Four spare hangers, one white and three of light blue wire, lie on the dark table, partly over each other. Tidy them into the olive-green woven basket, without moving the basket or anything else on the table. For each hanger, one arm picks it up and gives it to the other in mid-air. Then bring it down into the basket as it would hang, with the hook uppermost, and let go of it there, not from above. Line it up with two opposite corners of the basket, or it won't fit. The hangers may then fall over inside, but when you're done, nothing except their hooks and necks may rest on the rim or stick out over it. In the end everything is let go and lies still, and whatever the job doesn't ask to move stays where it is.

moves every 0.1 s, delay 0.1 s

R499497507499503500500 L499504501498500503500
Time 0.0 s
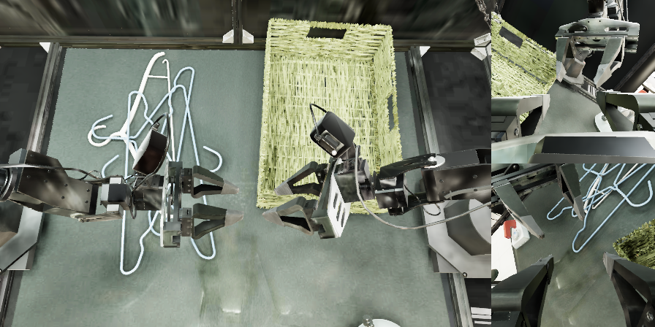C571 R513633277416555502537555575051 L502632279600507503493555583051

R499493513499506500500 L498509502496499506500
R499484529497513499500 L495516504493498512500
R498474541495519500500 L492521506489497516500
R501462554490526499495 L487525510486495520492
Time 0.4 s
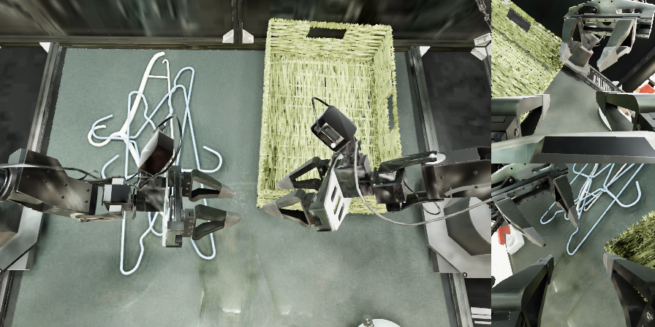C571 R513632281418557508545555570051 L500639279598519503486560579051

R505456559486530498495 L484526513484492523492
R513450552480529497493 L479525514484491525491
R519447544476526496495 L476522513483490526494
R523440525472519498495 L472518514484488525492
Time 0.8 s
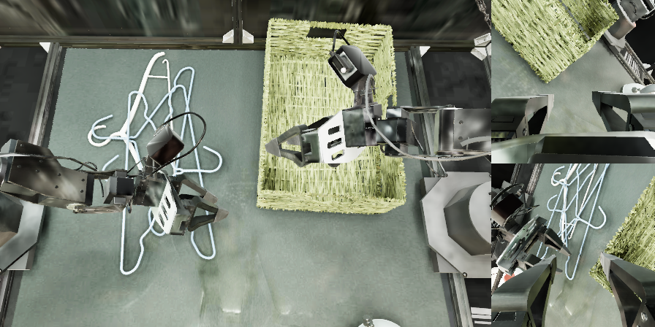C571 R516618301430567523571562534043 L491653282584554504455565560040

R524437510470513499500 L468516513486487525495
R521437496473506502500 L464512512486485525493
R518441489476501503500 L461509511488484525495
R513454488484498504500 L458504512491484525500
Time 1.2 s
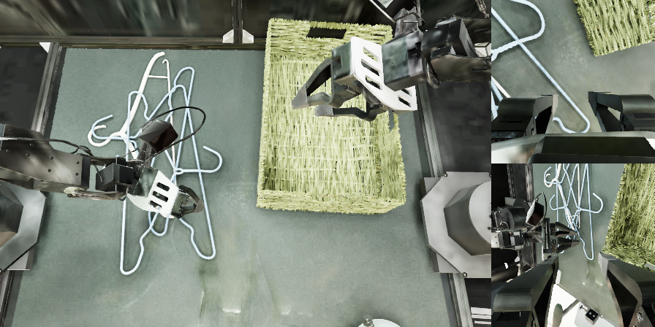C571 R524600302434575507575566503040 L476661284560580504424554537031

R509465489489497504500 L456501512491483525500
R504477494495498504500 L453497511492482526500
R502485499499499503500 L452493511492480526500
R501489502 L453492509494481524500
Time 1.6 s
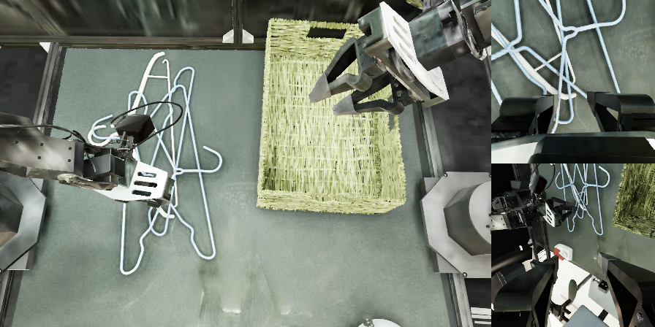C571 R526593299433574497574567498040 L459662287528596504405527513031

R500490503502500503500 L455493508495482522500
R500490503502500503500 L465498506497486517500
R500490503 L474501506498489513500
R500492503 L486505505499493507500
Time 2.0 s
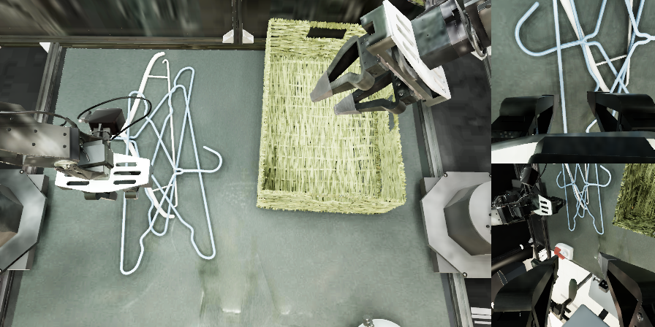C571 R526592299432573498573568498040 L446662288506600502400506496031

R500496502 L493508504500496504500
R499498501 L496507503500498502500
L497504502
L497502502
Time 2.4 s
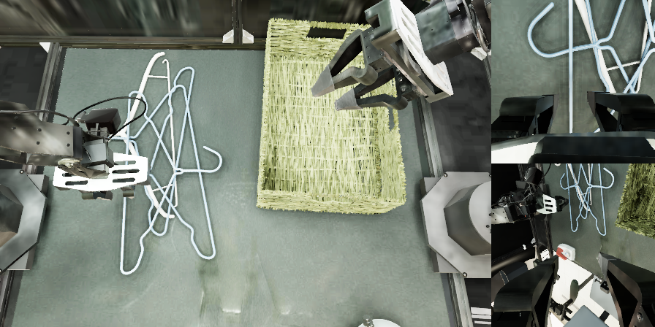C571 R526591300431572498572569499040 L444664288502600501400502493031

L497502502
L497502502
L498501502
hold
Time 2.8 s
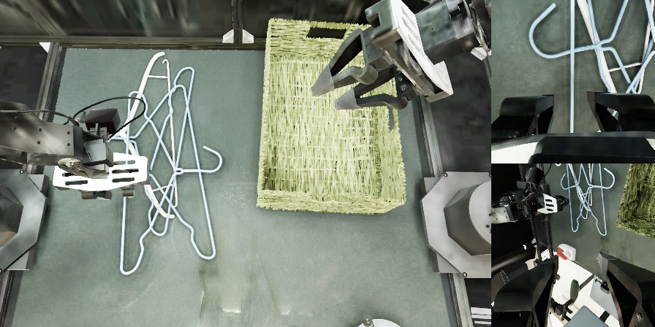C571 R526591300431572498572569499040 L444664289502600501400502492031

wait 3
L500503501
L500505501
L500510501
L500514501
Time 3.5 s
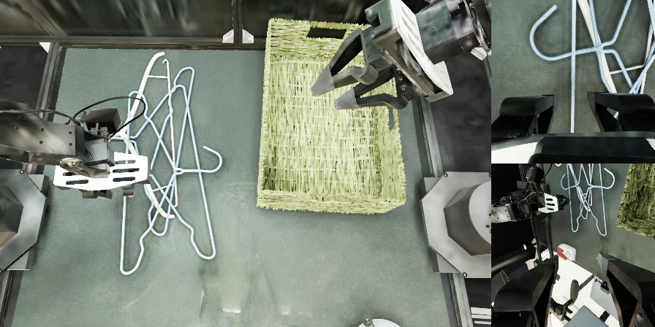C571 R526591300431572499572569499040 L443666289501600501400501491031

L500515501
L500514500
L500511500
L500509500
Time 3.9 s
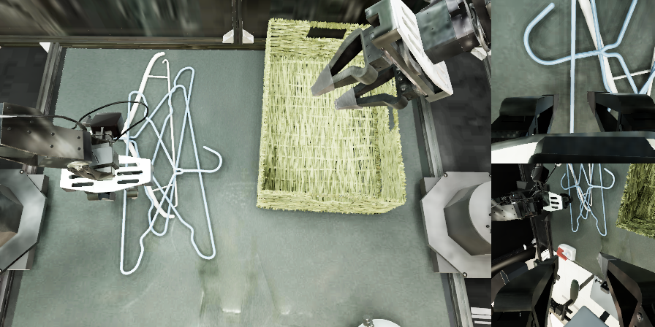C571 R526591300431572499572569499040 L444670289501600501400501491031

L499506500
L499504500
L498502500
L499502499
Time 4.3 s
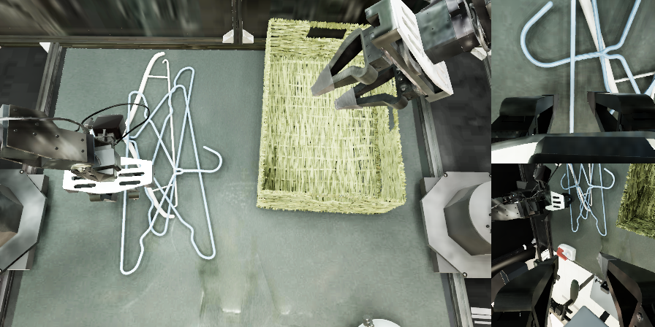C571 R526591300431572499572569499040 L444672290501600501400501491031

hold
hold
hold
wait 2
L499500499500500501470
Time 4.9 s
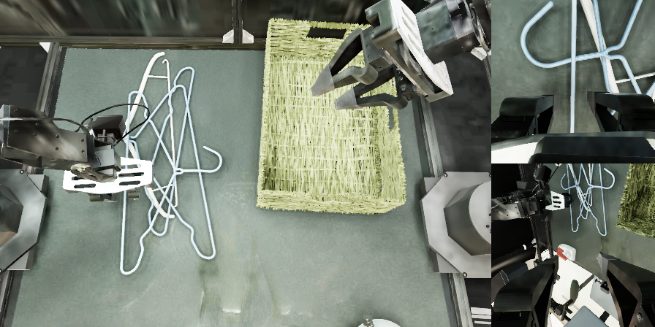C571 R526591300431572499572569499040 L443672290501600501400501491031

L500500499500500500470
L500499500500500500484
hold
hold
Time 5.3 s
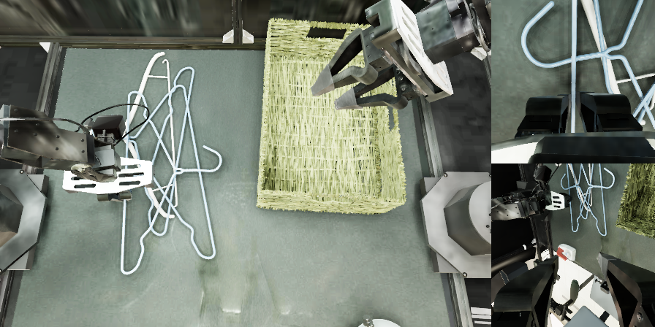C571 R526591300431572499572569499040 L443672290501600501400501491003

hold
L500497500
L500493500
L503482500500500498499
L507471500500500496499
L517457499501501491499
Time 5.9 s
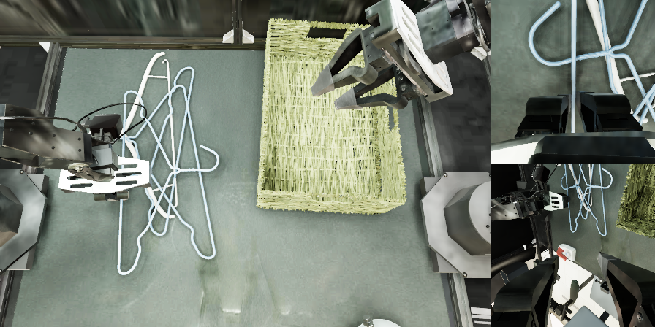C571 R526591300431572499572569499040 L442669289500600501400500491003

L523449499501501487499
L534444496502503480499
L542443495502504475499
R498502501 L550447493502504471499
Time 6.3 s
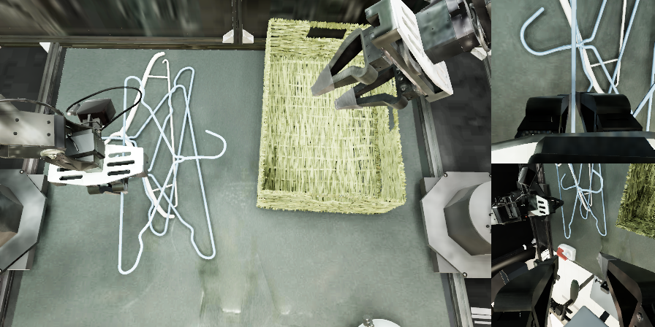C571 R526591300431572499572569499040 L450652289518598502402518492003

R496504500 L554452494501504469499
R493506500 L557460494502504468499
R492508499 L558466494502504467499
R492510498 L553474493502504471499
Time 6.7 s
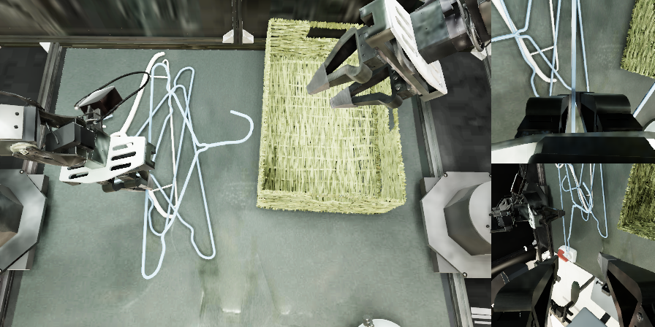C571 R524592301430572499572570499040 L468641287551586502414551495003

R493511497 L546481494501504475499
R496509498 L533491495501503482499
R498506498 L524496497500502487499
R500504497 L514497498500501493499
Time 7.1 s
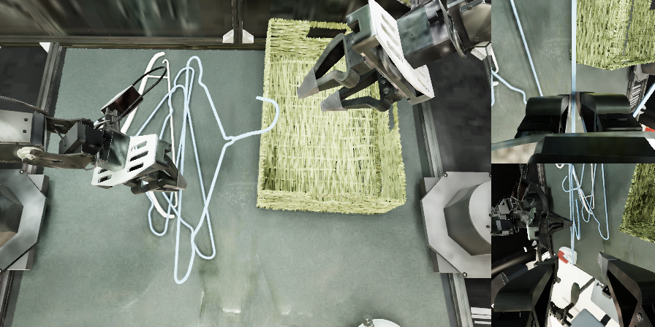C571 R522594301430572499572570499040 L479637285569573501427569498003

R500504497 L508498499501501496499
R500504498 L504498499
R500503498 L503498499
R500502498 L502498499
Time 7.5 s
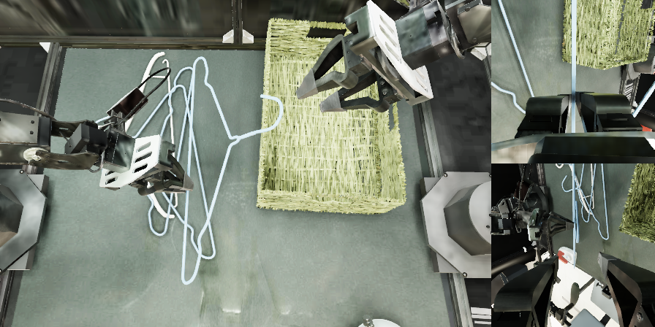C571 R522594301430572499572570499040 L481637285571570501430571498003

R500502498 L503498499
R500502499 L502498499
L502498499
L501498499
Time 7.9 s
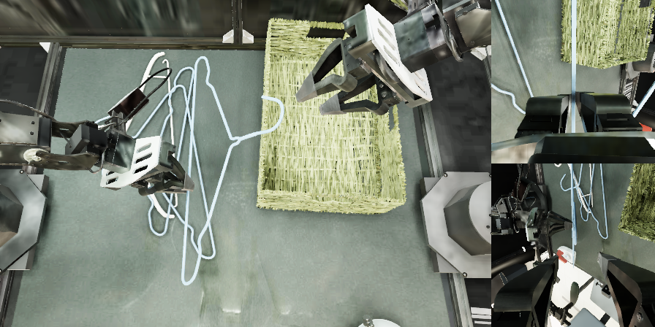C571 R522595300431572499572569499040 L481637285572570501431572499003

hold
L501498501
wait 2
R498502501
R495504502
R490510503500500500489
R486515503501499500489
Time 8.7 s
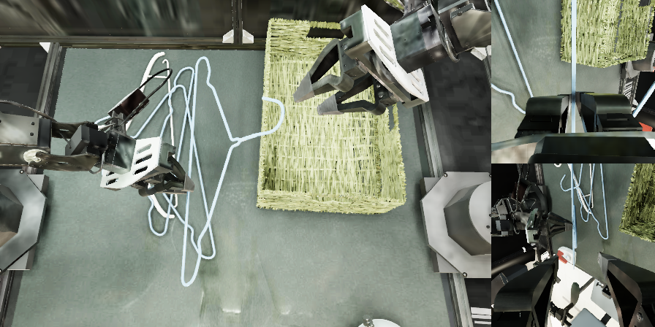C571 R521596301431572499572569498038 L481637285572569501431572499003

R484517501501499500481
R483516500501499500486
R487511499500499500492
R491508500
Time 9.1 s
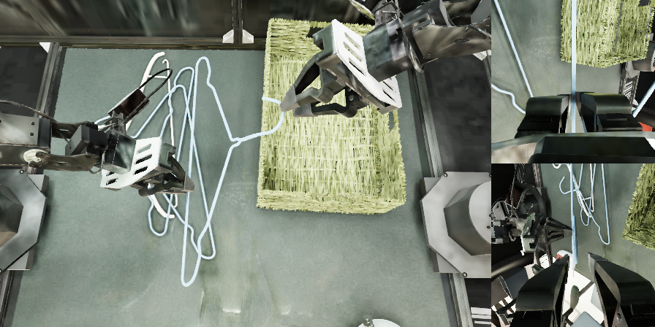C571 R515602301431572498572569499017 L481637285572569501431572500003

R495504500
R498502500
hold
hold
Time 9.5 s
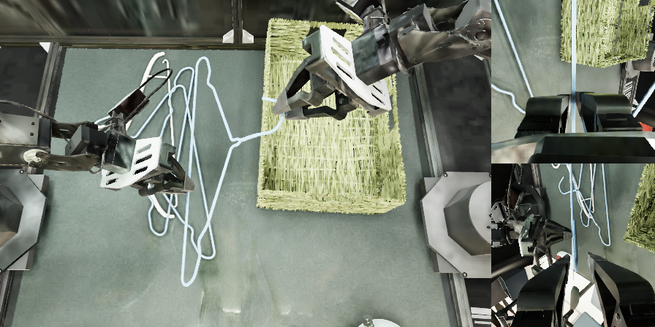C571 R514603301431572498573569498016 L481637285572569501431572500003

hold
hold
hold
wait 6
R500499500501500500484
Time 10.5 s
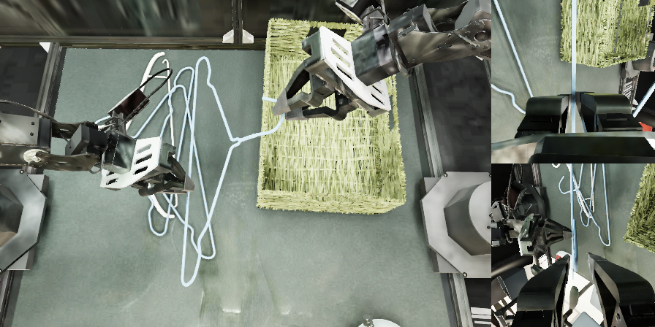C571 R514603301431572498572569499016 L482637285572569501431572500003

R500499500501500500484
R500498499500500500495
hold
hold
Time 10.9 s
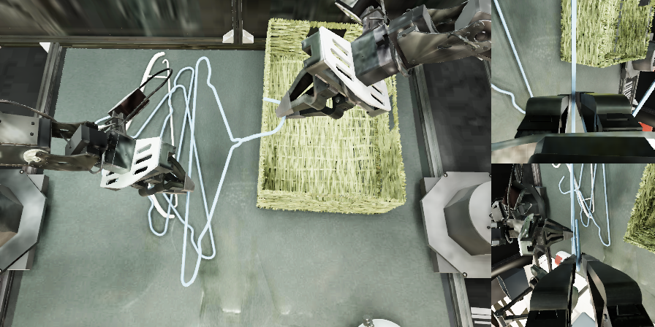C571 R514603301431572498573569499003 L481637285572569501431572500003

hold
hold
hold
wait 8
L500500500500500500527
